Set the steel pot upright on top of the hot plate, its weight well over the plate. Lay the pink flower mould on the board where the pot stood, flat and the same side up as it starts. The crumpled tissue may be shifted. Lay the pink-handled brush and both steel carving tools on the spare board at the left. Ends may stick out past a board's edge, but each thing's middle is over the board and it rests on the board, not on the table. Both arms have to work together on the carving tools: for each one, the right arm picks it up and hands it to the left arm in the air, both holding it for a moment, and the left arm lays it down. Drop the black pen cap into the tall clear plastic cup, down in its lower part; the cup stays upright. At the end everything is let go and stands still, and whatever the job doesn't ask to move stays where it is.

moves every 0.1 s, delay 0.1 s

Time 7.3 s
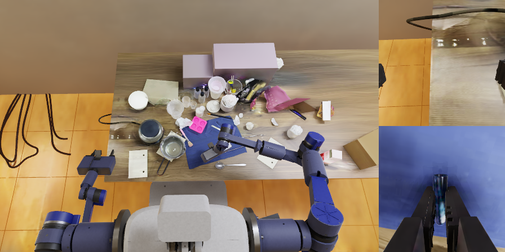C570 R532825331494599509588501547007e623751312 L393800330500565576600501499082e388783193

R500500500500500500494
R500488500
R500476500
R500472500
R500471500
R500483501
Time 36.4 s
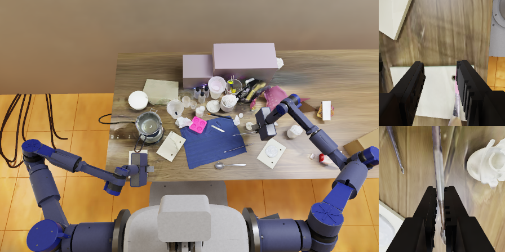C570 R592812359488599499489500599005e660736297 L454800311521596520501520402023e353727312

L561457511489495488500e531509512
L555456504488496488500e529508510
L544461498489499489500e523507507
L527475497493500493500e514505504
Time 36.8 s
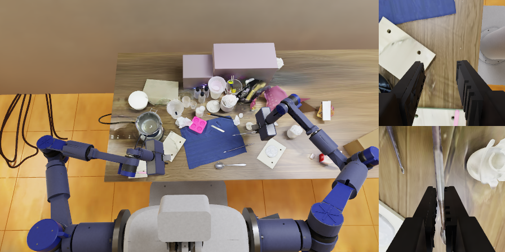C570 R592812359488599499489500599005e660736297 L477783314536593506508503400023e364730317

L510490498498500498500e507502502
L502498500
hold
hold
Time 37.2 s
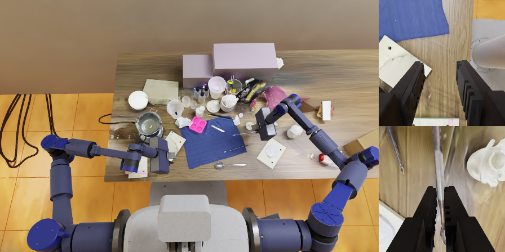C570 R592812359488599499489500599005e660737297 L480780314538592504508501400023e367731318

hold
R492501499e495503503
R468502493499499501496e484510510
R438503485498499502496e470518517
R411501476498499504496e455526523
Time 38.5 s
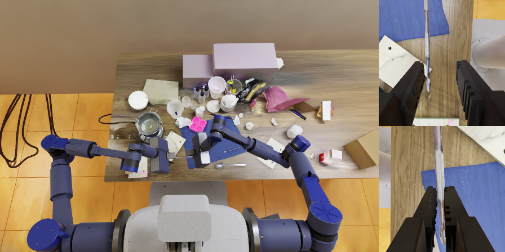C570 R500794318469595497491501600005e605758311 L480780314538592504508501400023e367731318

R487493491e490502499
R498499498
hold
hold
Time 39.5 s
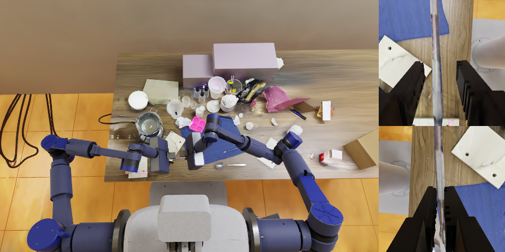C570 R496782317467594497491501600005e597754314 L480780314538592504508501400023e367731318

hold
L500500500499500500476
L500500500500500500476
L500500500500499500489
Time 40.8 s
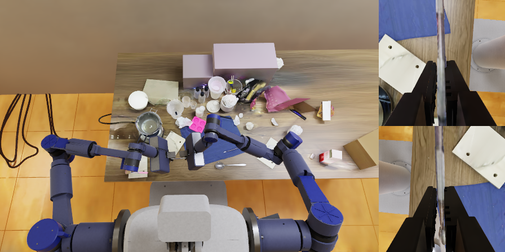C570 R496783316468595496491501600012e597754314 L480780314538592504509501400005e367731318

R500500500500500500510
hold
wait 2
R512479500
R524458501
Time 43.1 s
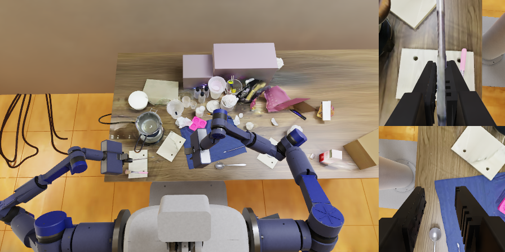C570 R502772317467594496490500600022e599750317 L425795315557582506512500401005e321748255

L489503497e495496490
L498501499
hold
hold
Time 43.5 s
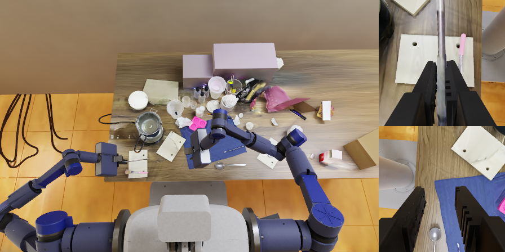C570 R502772317467594496490500600022e599750317 L422796314556582507512500401005e319748249

hold
L501522503e503506497
L501565503e509516490
L500575497e509517486
L500538494e505508492
L500509497
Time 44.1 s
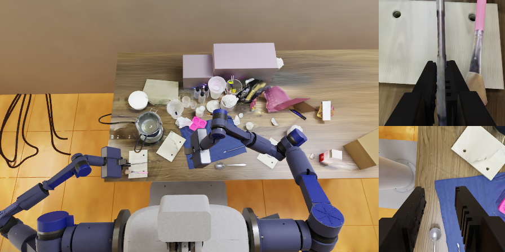C570 R502772317467594496490500600022e599750317 L422819314556583506512499401005e321751247

hold
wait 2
L501505500
L501510500501501500495
L501509500
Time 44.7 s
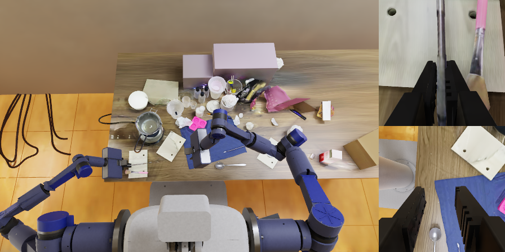C570 R502772317467594496490500600022e599750317 L422819315557582507511501401006e322752246

L500507500
L500503500500500500519
L500501500500500500519
L500500500500500500511
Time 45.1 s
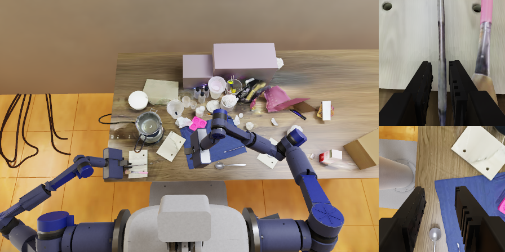C570 R502772317467594496490500600022e599750317 L422821315557582507511501401023e322753246

hold
hold
hold
L500476500
L500451499
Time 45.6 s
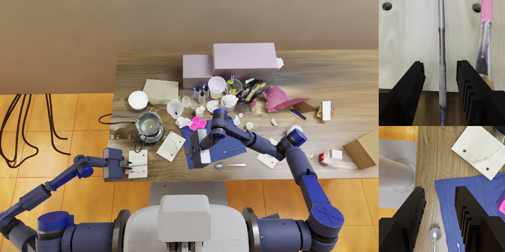C570 R502772317467594496490500600022e599750317 L423818314556582506511500401023e321751247

L500443500
L499443501
L499443501
L500443501
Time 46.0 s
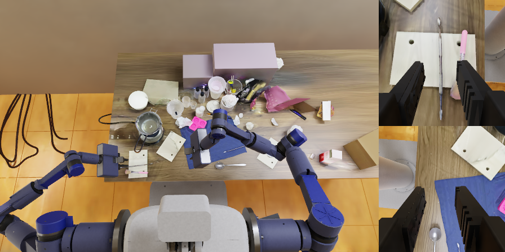C570 R502772317467594496490500600022e599750317 L423794314557582507511500401023e319747250

L500468501
L500492502
hold
hold
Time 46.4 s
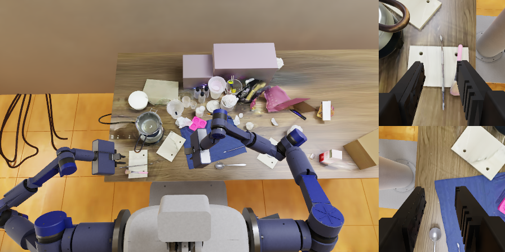C570 R502772317467594496490500600022e601749317 L423784314557582508511502401023e318744253

hold
R505506503501499499500e506497501
R519525511502495496500e526491503
R539547521502491493500e549483504
R562562530502490491500e568474501
R584568534502491491500e578466494
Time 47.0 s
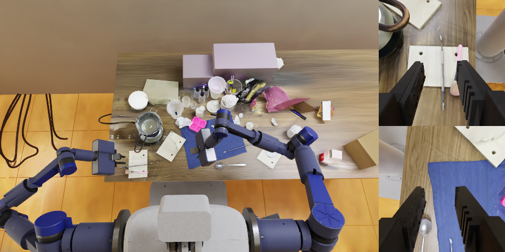C570 R517790324476597496478499598022e618743317 L423784314557582508511502401023e318744253

R601568534501494491500e581461486
R611560533500497492500e577458479
R605546526501499494500e564461475
R590533518501501496500e550468475
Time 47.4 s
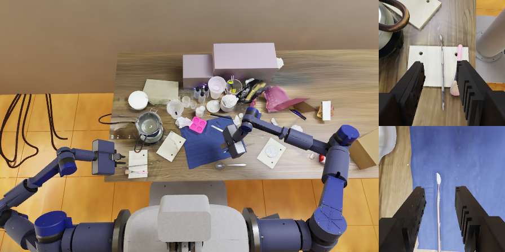C570 R561816338487599496471500596022e647729311 L423784314557582508511502401023e318744253

R556517509e529481483
R522505503e511493493
R504501501
hold
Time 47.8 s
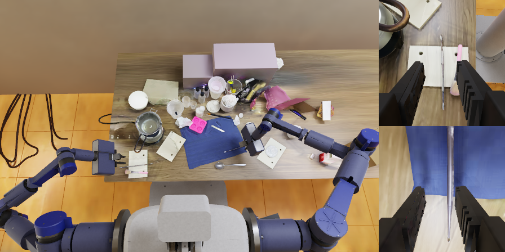C570 R576821340489599496472501596022e658722306 L423784314557582508511502401023e318744253

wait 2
R499505502500500499500
R498511504
R498513505
R499509504
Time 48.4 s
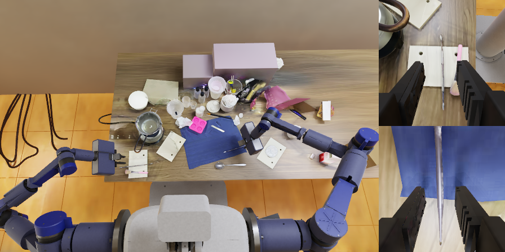C570 R575823343490599497473500596022e656723307 L423784314557582508511502401023e318744253

R499506501
R499506500
R500503500500500499478
R500501500500500499478
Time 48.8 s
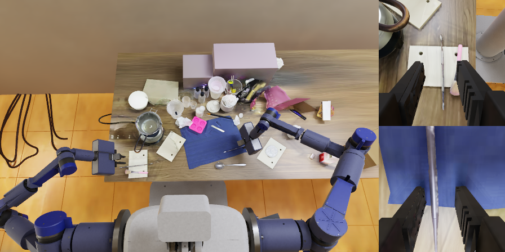C570 R575826343490599497472500596010e655724307 L423784314557582508511502401023e318744253

R500500500500500500490
hold
hold
hold
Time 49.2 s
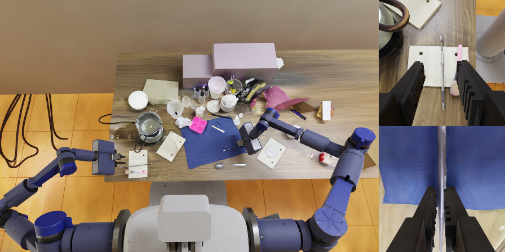C570 R575826343490599497472500596005e655723307 L423784314557582508511502401023e318744253

R500482500
R500464499
R499463500
R501468501
R500483501
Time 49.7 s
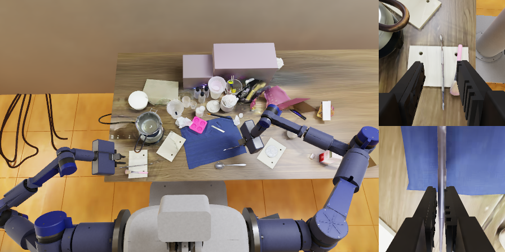C570 R574813342490599496471501596005e657719308 L423784314557582508511502401023e318744253

R500496501
hold
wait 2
R490501498e495506503
R462502492501499501496e480521511
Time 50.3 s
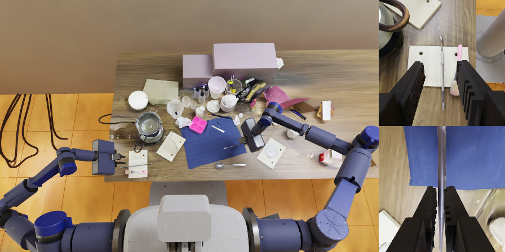C570 R574811343491600497473500596005e653721309 L423784314557582508511502401023e318744253

R428502484501499503496e459542517
R400497475501501506496e440559517
R385489468501505510496e426569509
R382477464501510513496e418571497
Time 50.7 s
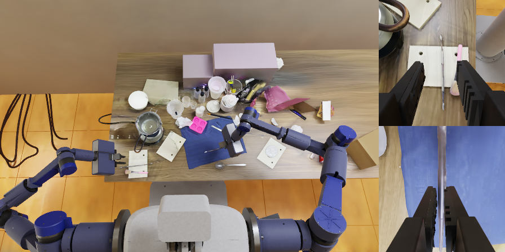C570 R536809334482598499477496597005e633740312 L423784314557582508511502401023e318744253

R395467466498515514496e418565485
R412463471496517514496e424554478
R437469477495516511496e440538477
R466479489496510507496e464521484
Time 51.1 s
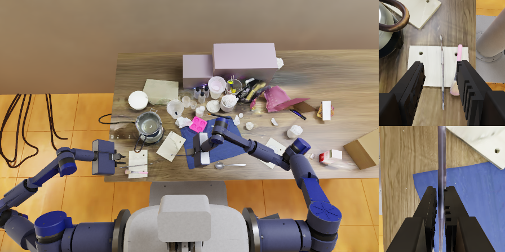C570 R498795321464593502501499600005e605761307 L423784314557582508511502401023e318744253

R486491495498503503496e486508493
R498499499
hold
hold
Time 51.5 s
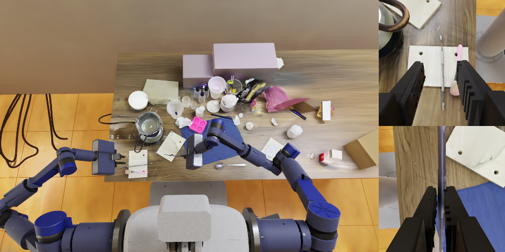C570 R495792320462592501504500600005e598765304 L423784314557582508511502401023e320746256

hold
L507500502499500499500e504503507
L526500507498501498500e514512526
L550498513497503498500e529519551
L571495515496505499500e544517573
L583491512497507501500e557507585
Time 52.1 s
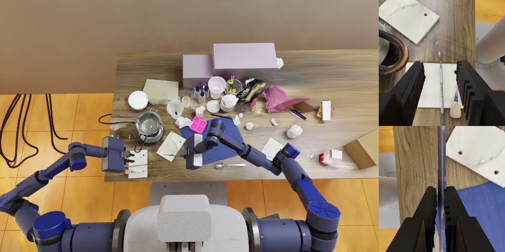C570 R495792320462592501504500600005e598765304 L442785318559581501508495400023e330748273

L585488508500509505500e566493588
L578487505503509508500e570478584
L564489502506508510500e565468568
L548492500506506510500e555469551
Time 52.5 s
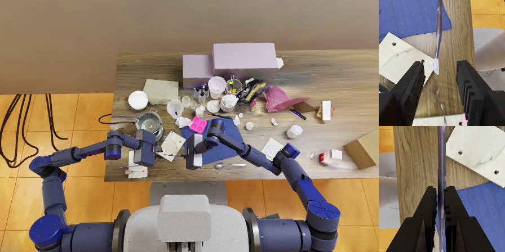C570 R495792320462592501504500600005e598765304 L474781321549587496498497400023e354745303

L528495500504504506500e535478529
L511497500502502502500e513491510
hold
hold
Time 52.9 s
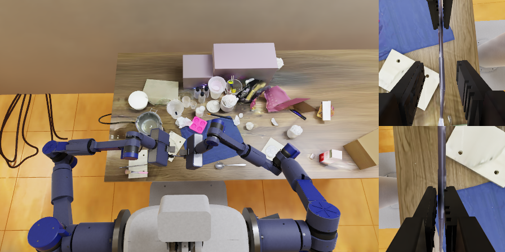C570 R495792320462592501504500600005e597765305 L481780321544590498494500400023e365738314

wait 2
R500480500
R500460501
R499473502
R499493501
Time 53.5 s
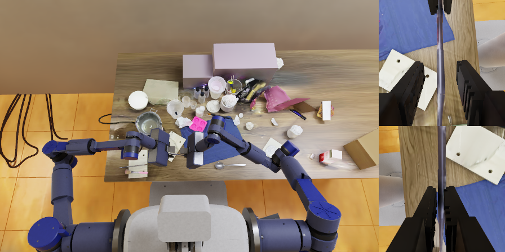C570 R495782321462592502505500600005e596762307 L481780321544590498494500400023e365738314

hold
hold
L500500500500500500476
L500501500500500500476
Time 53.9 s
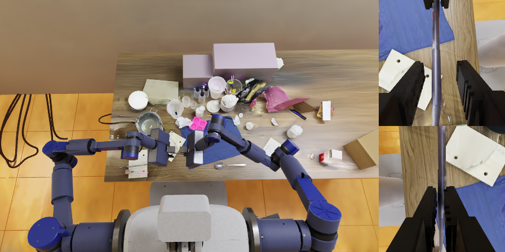C570 R495782321462593502505500600005e595761308 L481780321544590498494500400011e365738314

L500500500500500500489
L500500500500500500494
L500500500500500500494
L500500500500500500494
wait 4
R500500500500500500518
R500500500500500500518
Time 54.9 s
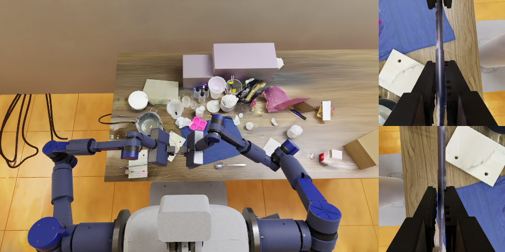C570 R495782321462593501505500600012e595761308 L481780321544590498494501400006e365738314

R500500500500500500510
hold
hold
hold
R512479499500500500540
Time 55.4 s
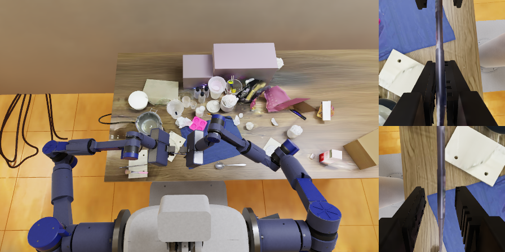C570 R495782321462593502505500600022e595761309 L481780321544590498494501400006e365738314

R524458498500500500540
R515472499500500501540
R504493501501500500530
R500501500500500500514
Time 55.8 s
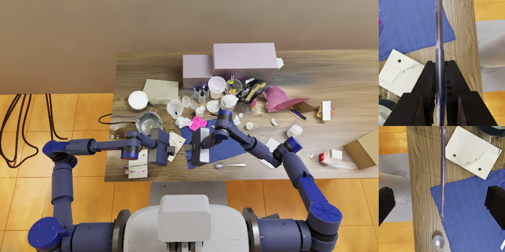C570 R501772320462592502505500600078e596758311 L481780321544590498494501400006e365738314

hold
hold
hold
L497501500499499499494e494504496
L488505498497499495494e480513484
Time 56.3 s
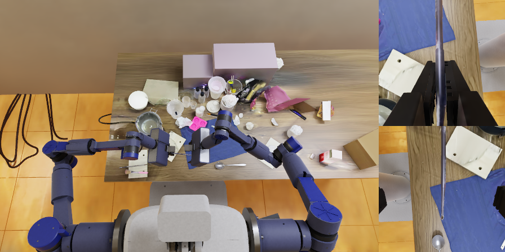C570 R501772320462592502505500600081e596758311 L481780321544590498495500400006e362740311

L476509497495498491494e462523468
L464513496494496489494e449527452
L453517494495494488494e441525437
L443518492497492488494e436518424
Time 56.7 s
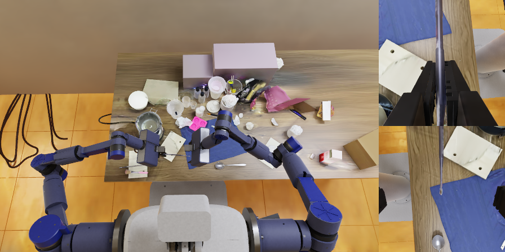C570 R501772320462592502505500600081e596758311 L466785320558581495499494400006e345747294

L437518491500492491494e439505419
L435516488501492494494e445493419
L436514487503493497494e453481426
L445510486503495499494e463475437
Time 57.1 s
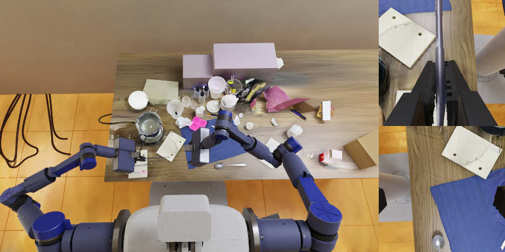C570 R501772320462592502505500600081e596758311 L440791315567574504508497400006e324747263

L458506488503496501494e475476455
L475503492502498501494e486484473
L491502496e495494491
L498501499
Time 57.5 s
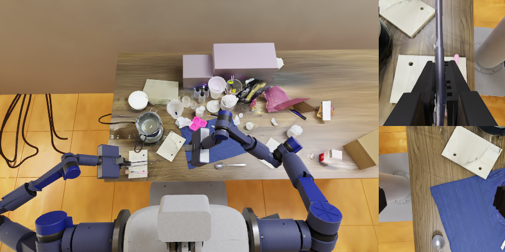C570 R501772320462592502505500600081e596758311 L428792312566575508511500401006e315740248

hold
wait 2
L499507503e501500503
L497525512499500499494e502501507
L492544520e503501513
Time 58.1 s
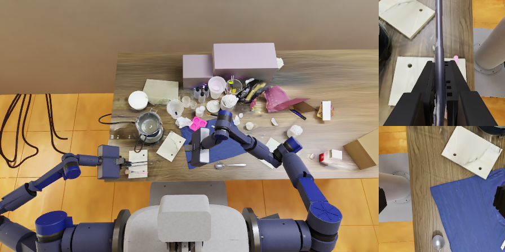C570 R501772320462592502505500600081e596758311 L428797313567574507511500401006e315740249

L486555524e504501515
L483553523500499501494e504501515
L487536516e503501510
L495514505e501500504
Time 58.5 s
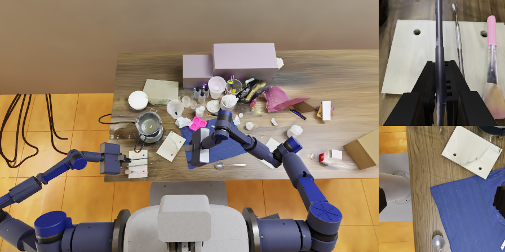C570 R501772320462592502505500600081e596758311 L421818321566575507511499401006e316740254

L499502502
hold
hold
hold
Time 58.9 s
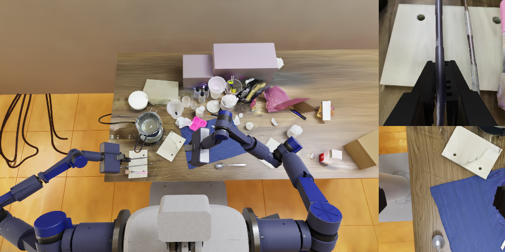C570 R501772320462592502505500600081e596758311 L421818322566575507512499401006e317740255

L501505500501500501494
L501510500
L500510499
L500507500
L500503500500500500518
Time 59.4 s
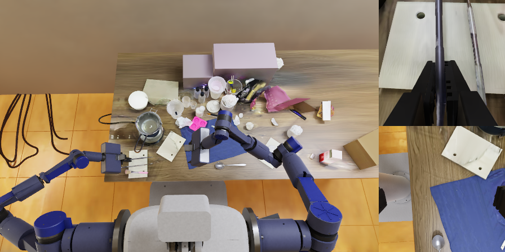C570 R501772320462592502505500600081e596758311 L422821322566575508512501401006e317741255

L500501500500500500518
L500500500500500500511
hold
hold
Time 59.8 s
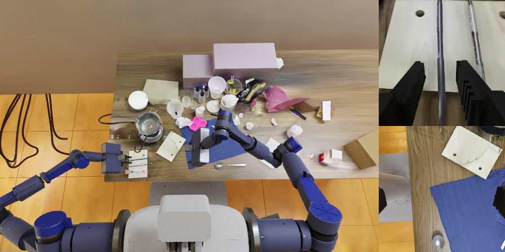C570 R501772320462592502505500600081e596758311 L422821322566575508511501401023e317741255

hold
L500476500
L500451500
L499454501501500500540
L499468501501500500540
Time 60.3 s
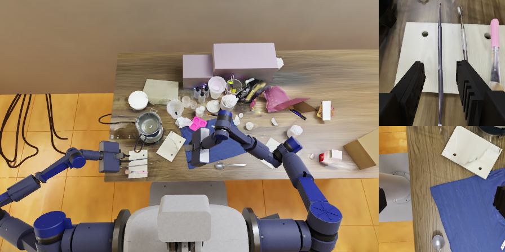C570 R501772320462592502505500600081e596758311 L422807323566574509512501401036e315738254

L500484500500500500540
L500495501500500500529
L500500500500500500512
L500500500
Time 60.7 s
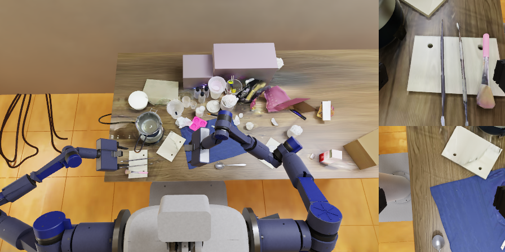C570 R501772320462592502505500600081e596758311 L422803323566574509512501401081e314735254

hold
hold
R499502508500502500500e498501499
R499510531501507499500e495504497
R501523556500512497500e491508493
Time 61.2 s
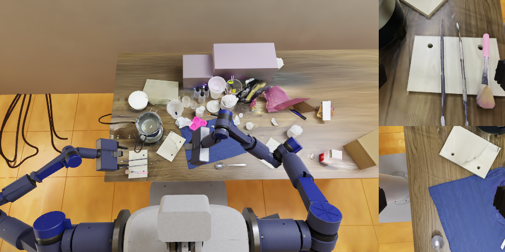C570 R501774326463593504510500600081e595759310 L422803323566574509512501401081e314735254

R509539573499517495500e487512490
R523554577498519492500e486514488
R536566569496518489500e485514487
R544572553494515486500e485512487
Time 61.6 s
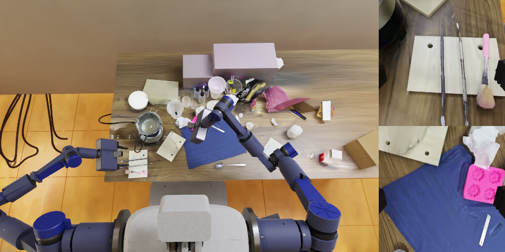C570 R510796358476597510535499594081e591764306 L422803323566574509512501401081e314735254

R546570534493511486500e486511488
R539557517494508489500e490509490
R524535506496504493500e495506493
R509514501498501498500e498502498
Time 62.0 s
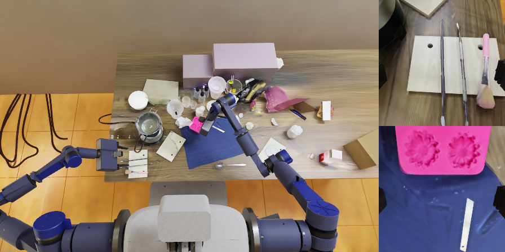C570 R526820368493600504546500589081e586768302 L422803323566574509512501401081e314735254

R501502500
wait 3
R500502499
R499504499
R499504500
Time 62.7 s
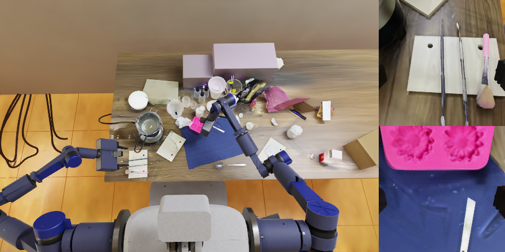C570 R526821368493600504546500589081e586768301 L422803323566574509512501401081e314735254

R499504500500501499500
R499504499
R498503499
R499504500
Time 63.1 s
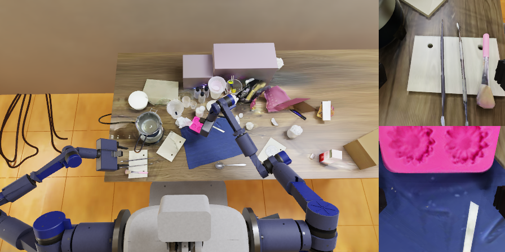C570 R525822368493600503547500589081e585768301 L422803323566574509512501401081e314735254

R499503500
R498502500
R497502501
R497501502
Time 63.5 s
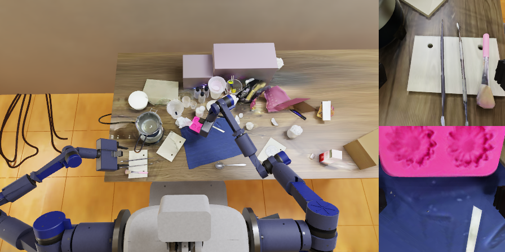C570 R525824368494600503547500588081e585768301 L422803323566574509512501401081e314735254

R497501502
R497501501
hold
hold
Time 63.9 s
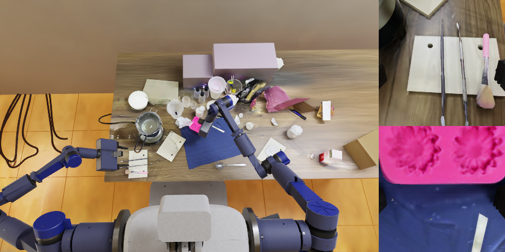C570 R524825368493600503547501588081e584768301 L422803323566574509512501401081e314735254

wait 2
R499501502
R499502504501501500500
R497501504
R495501503
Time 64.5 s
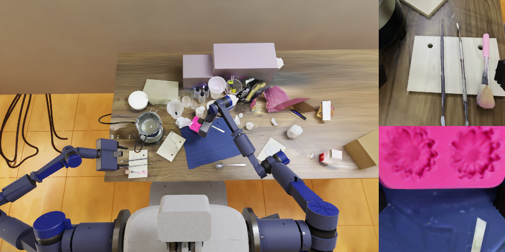C570 R523826369494600503547500588081e583768301 L422803323566574509512501401081e314735254

R494501504
R494500504
R495500503
R495500503
